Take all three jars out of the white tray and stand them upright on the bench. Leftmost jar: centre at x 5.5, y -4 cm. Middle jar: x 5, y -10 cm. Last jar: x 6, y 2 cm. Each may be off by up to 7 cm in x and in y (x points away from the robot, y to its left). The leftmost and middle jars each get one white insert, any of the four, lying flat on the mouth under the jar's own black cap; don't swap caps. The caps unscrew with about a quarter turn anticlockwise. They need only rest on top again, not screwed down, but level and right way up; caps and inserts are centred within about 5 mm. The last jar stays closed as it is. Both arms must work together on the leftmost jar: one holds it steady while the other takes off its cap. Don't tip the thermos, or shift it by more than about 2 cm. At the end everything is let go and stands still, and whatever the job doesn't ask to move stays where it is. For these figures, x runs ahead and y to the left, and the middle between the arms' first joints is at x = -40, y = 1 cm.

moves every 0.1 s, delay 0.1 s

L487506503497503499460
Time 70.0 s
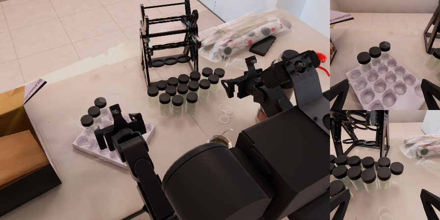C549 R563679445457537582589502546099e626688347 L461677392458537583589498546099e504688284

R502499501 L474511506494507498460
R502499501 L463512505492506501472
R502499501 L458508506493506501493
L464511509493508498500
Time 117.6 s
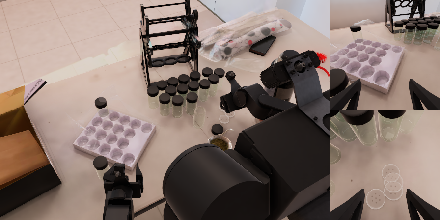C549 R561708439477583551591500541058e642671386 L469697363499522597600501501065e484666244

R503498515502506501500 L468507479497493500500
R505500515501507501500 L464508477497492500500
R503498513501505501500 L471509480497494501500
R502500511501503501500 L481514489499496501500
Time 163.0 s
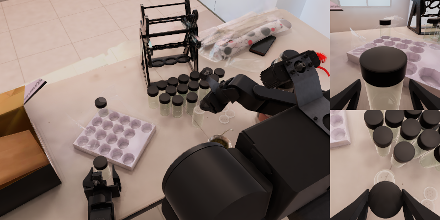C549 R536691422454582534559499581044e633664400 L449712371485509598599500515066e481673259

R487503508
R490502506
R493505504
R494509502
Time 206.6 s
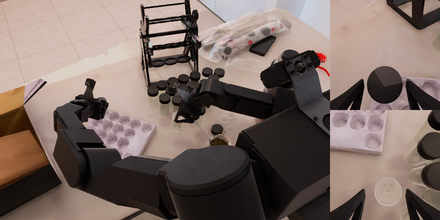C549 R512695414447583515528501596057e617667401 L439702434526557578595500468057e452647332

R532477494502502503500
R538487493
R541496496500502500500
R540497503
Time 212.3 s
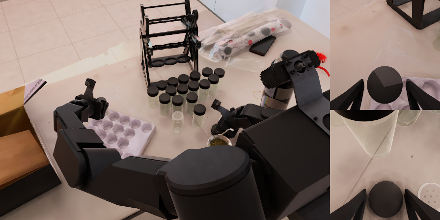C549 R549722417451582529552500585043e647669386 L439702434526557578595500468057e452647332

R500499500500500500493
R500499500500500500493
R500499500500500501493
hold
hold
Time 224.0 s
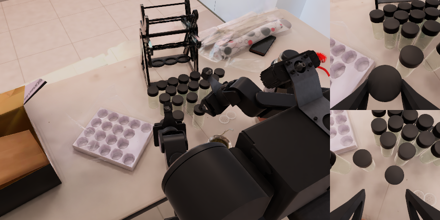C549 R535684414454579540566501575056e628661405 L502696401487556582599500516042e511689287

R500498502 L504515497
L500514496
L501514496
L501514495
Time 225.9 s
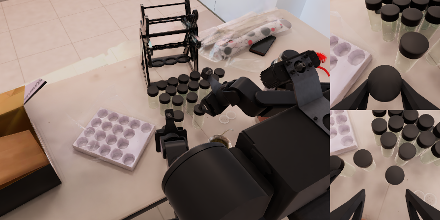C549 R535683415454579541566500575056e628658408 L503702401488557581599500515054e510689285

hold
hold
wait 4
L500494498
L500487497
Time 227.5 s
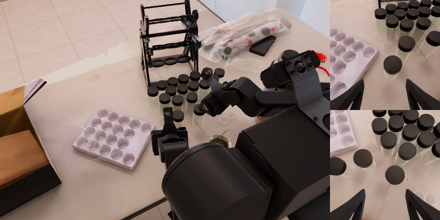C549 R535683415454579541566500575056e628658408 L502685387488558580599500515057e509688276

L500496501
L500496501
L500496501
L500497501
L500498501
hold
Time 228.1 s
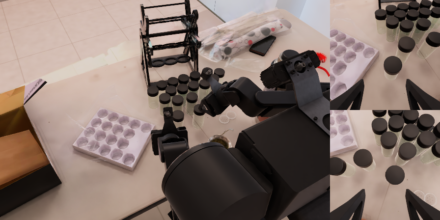C549 R535683415454579541566500575056e628658408 L502685387488558580599500515057e509688276

hold
hold
hold
hold
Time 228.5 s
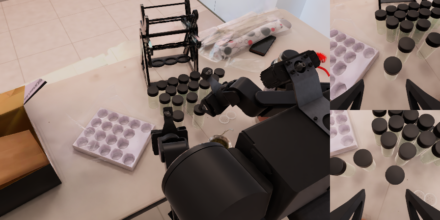C549 R534683415454579541566500575056e628658408 L502684387488558581599500515057e509688276

hold
hold
hold
hold
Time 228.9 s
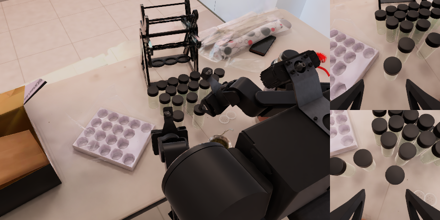C549 R534683415454579541566500575056e628658408 L502684387488558581599500515057e509688276

hold
hold
hold
hold
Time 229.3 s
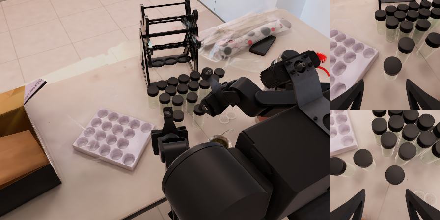C549 R535683415454579541566500575056e628658408 L502684387488558581599500515057e509688276

done
